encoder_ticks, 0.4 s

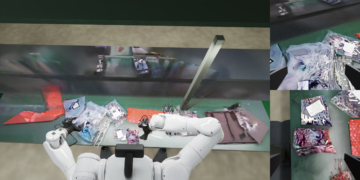R joints 20 -42 -48 -121 68 26 14, 313 -61 186, 5 46 -89, 100 -8 1, 89. L joints 104 -73 -141 -113 15 36 -81, 360 418 241, 76 -29 -58, -37 -93 -2, 90. Camera -86 -34 1387, 54 3 -84, 4 -100 -1
2277,1571,1498,672,2827,2346,2212,89,3227,1216,444,758,2221,2460,1122,90

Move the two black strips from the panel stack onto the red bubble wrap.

2468,1865,1380,606,2675,2333,2407,90,3227,1216,444,758,2221,2460,1122,90
